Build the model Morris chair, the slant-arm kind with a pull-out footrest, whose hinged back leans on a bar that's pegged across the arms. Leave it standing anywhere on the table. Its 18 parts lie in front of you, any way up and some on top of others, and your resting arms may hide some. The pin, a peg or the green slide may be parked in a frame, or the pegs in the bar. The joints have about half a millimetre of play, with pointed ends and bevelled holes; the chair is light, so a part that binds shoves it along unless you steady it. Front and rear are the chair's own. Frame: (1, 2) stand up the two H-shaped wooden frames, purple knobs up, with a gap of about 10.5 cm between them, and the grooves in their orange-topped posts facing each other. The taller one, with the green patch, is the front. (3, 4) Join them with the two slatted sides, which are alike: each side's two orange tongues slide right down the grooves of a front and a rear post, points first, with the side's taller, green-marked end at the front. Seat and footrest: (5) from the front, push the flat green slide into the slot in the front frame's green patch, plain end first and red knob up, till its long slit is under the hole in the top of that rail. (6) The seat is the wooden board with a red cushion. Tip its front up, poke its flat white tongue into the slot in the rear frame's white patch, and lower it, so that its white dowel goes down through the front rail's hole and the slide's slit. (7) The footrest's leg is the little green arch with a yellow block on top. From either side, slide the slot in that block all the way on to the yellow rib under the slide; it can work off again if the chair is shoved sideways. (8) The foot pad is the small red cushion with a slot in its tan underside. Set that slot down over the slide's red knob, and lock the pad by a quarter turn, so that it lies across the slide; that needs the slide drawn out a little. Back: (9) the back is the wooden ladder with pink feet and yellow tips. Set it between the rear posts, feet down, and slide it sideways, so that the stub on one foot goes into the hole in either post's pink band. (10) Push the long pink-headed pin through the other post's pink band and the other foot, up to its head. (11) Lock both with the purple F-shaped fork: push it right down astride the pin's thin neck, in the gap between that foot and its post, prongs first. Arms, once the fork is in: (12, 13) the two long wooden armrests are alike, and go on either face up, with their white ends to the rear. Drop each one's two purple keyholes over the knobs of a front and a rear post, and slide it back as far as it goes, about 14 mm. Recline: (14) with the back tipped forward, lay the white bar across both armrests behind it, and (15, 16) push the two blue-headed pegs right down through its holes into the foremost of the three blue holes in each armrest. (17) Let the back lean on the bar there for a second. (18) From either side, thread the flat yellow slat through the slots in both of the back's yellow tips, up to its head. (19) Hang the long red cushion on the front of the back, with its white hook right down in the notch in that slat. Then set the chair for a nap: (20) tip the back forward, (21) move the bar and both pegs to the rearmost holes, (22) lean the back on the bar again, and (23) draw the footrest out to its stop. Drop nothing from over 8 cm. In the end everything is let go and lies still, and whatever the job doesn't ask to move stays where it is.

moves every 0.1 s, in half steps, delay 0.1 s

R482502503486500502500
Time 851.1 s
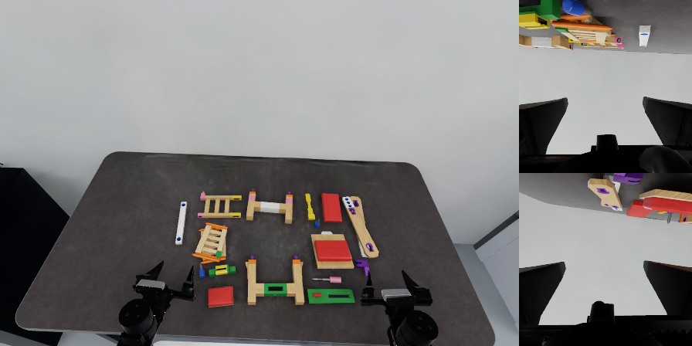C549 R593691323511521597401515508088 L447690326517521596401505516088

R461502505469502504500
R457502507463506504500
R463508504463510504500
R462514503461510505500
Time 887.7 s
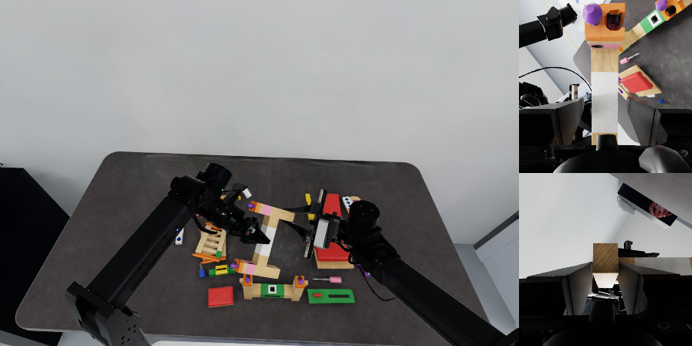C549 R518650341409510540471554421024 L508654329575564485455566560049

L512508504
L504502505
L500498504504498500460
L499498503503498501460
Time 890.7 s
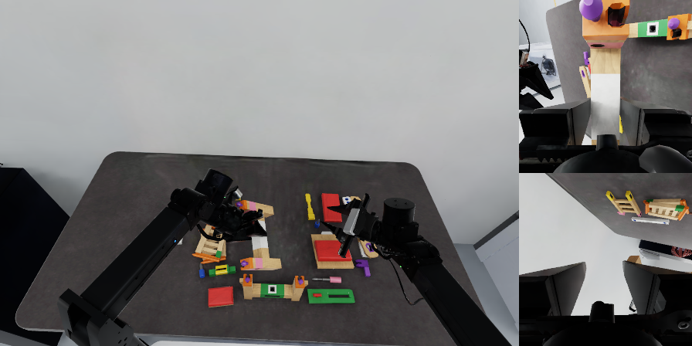C549 R549661348433542561448532421041 L506663335569573502428569507030

R561552516467526483500 L504522520480460510490
R561550516467526483500 L506524519479460511490
R560550514466526481500 L506528519479460511490
R560550514466524481500 L506530521479460511490
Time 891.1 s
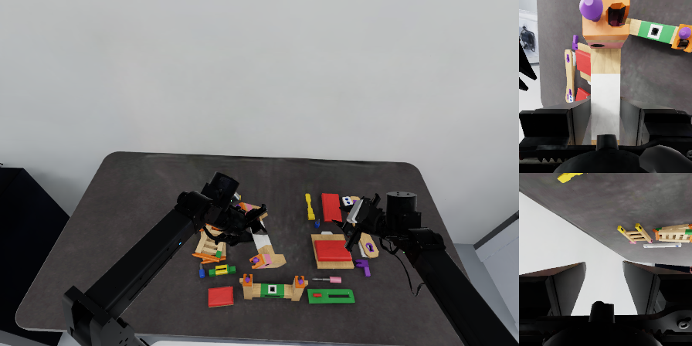C549 R559668353448559562438523425041 L506667338563578507424563481030

R562550514466524481500 L506528521480460510490
R540538503476516488500 L508530520480460510490
R519524494486506493500 L508530520480460510490
R505512491494500496500 L509530522479460511490
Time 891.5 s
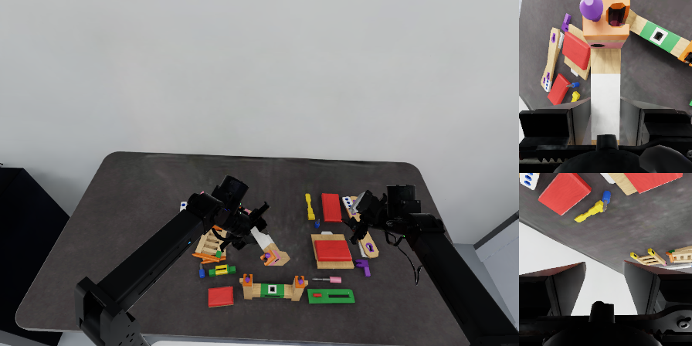C549 R567673356460571557431517430041 L507674340555583509428553455030

R506510493 L509528522480458510490
R506512493 L508530520480458510490
R506512493 L510532520481460512490
R504510494 L510534520481460512490
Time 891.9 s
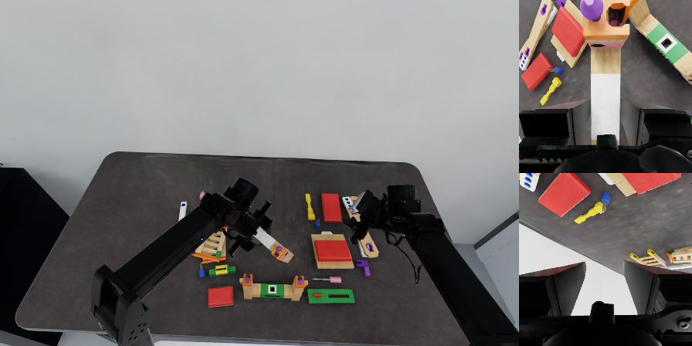C549 R568673356460572557430517430041 L509680343547588509439540432030

R504512494 L509536518479460513490
R504512494 L507540517479458513490
R504510494 L507542517479458513490
R504512494 L507542517479458513490
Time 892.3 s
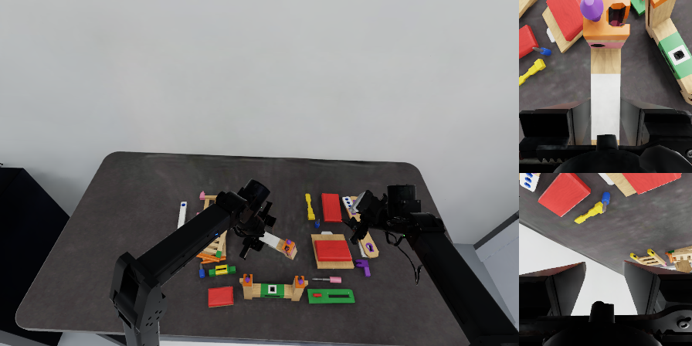C549 R568673356460572557430517430041 L511688345540592506455525415030

R504512494 L507544517479460513490
R504512494 L508546514479460513490
R504510494 L507546512481464512490
R504512494 L504534509487472512490
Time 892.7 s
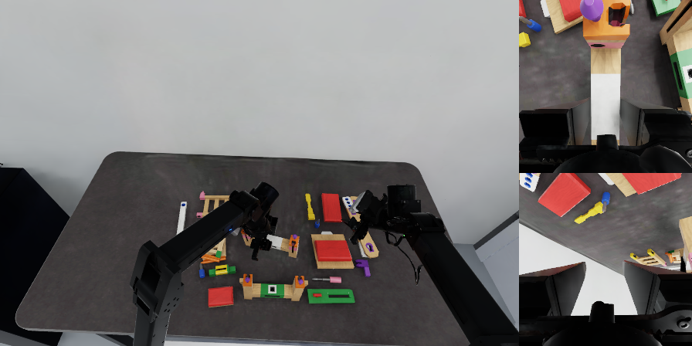C549 R568674356460572557430517430041 L514696347533594502474511404030

R504510494 L501528508491478510490
R504510494 L500524506492484507490
R502508495 L500524504492486507490
R503508497 L498520505494488507490
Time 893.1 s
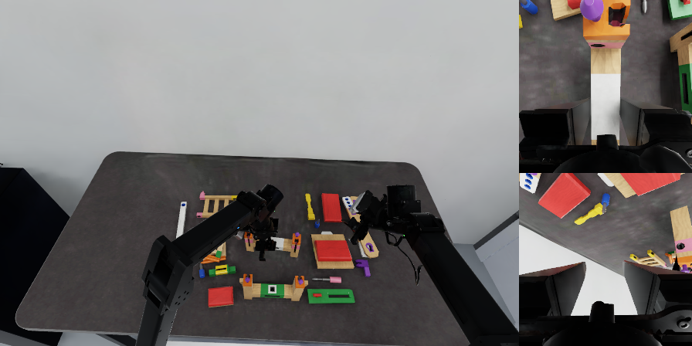C549 R568674356460572557430517430041 L515702348530596499485503401030

R503508497 L498518505496488506490
R503508497 L500516504496490506490
R503508497 L500516504496490506490
R502508495 L499516503497490508490
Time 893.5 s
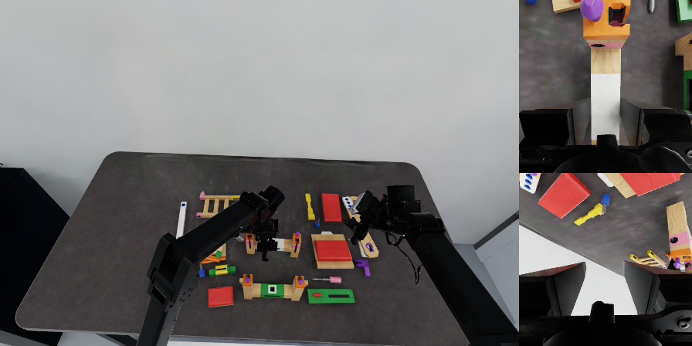C549 R568674356461572557430517430041 L515705349528596497491500400030

R503506497 L496512502499492507490
R503504497 L496506502498496505490
R501504497 L494504502
L494504500
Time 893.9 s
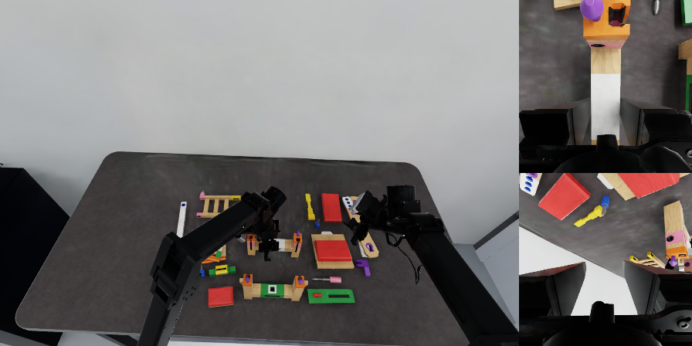C549 R568674355461573556430517430041 L516706349528596497494498400030

L492504501
L492504501500498506490
L492504501
L494504500
L494504500
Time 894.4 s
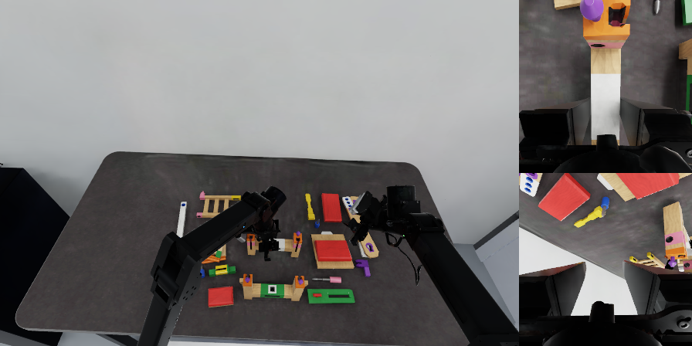C549 R568675355461573556430517430041 L516706349527596497494498400030

L494504500
L494504500
L494504500
L494504500
L496502500
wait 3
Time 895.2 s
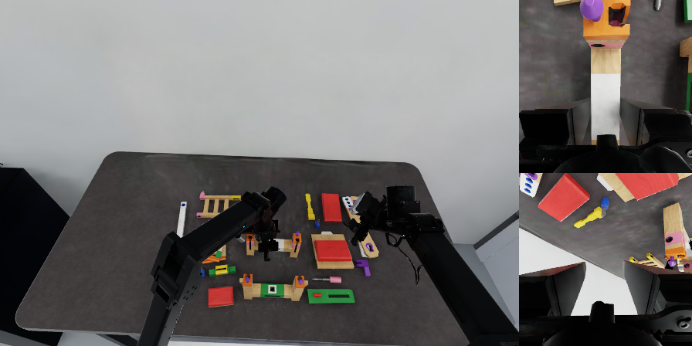C549 R568675355461573556431517430041 L515706349526597497494498400030

L502506504
L500512506500498500490
L500514506
L500514506501496497490
L500518504
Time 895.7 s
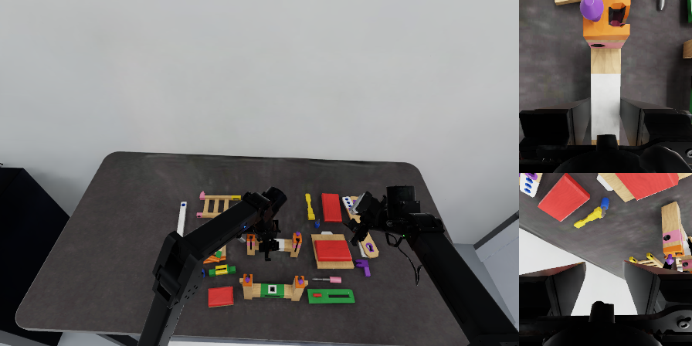C549 R568675355461573556431517430041 L516708350526596497495498400030

L498512501498498501490
L497506497
L497504497
hold
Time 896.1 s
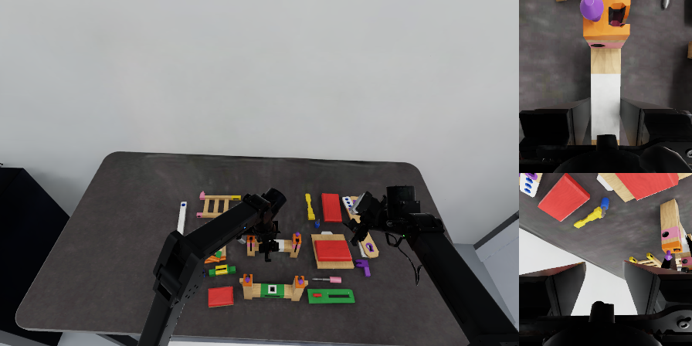C549 R568675355461573556431517430041 L516710350526597497496498400030

hold
hold
L499500498
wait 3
L499498498498500501518
L499500498498500501518
L500500500500500500515
hold
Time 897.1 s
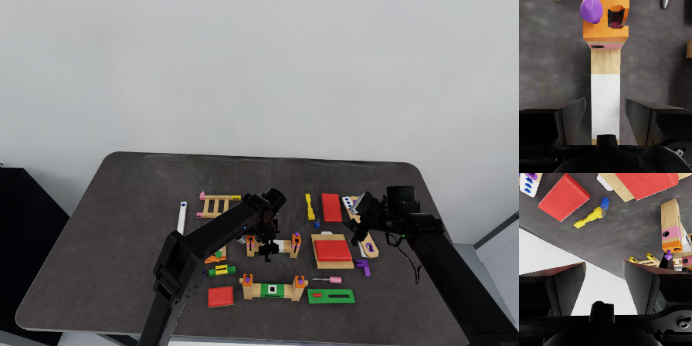C549 R568675355461573556431517430041 L516709350526597497496498400045

hold
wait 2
L497482499
L496464500500502500500
L494450500
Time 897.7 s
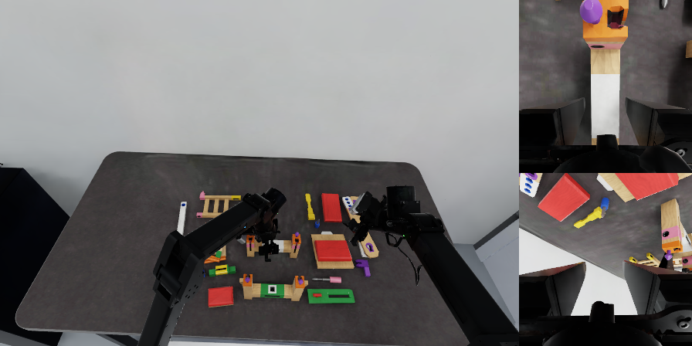C549 R568675355461573556431517430041 L515708350526597497496497400046

L492450501
L473436502505514502500
L455420507512530504500
L446428511517538504500
